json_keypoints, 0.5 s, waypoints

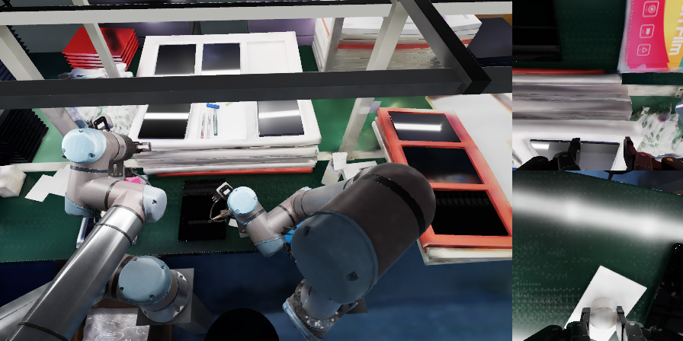R 264 34 23, 34 6 -94, -17 99 0, 29. L 394 346 255, 61 0 -79, 0 100 0, 50. Camera -189 2 972, 56 -3 -83, -5 -100 1
{"right": {"points": [222.9, 26.4, 135.9, 268.0, 9.4, 23.4, 259.7, 57.7, 23.4]}, "left": {"points": [320.5, 346.1, 350.2, 394.0, 381.2, 255.4, 394.4, 311.6, 255.4]}}

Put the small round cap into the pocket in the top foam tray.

{"right": {"points": [292.0, 47.1, 274.5, 331.6, 46.8, 160.8, 327.0, 66.3, 160.8]}, "left": {"points": [320.3, 346.1, 349.9, 393.9, 381.6, 255.3, 394.3, 311.4, 255.3]}}
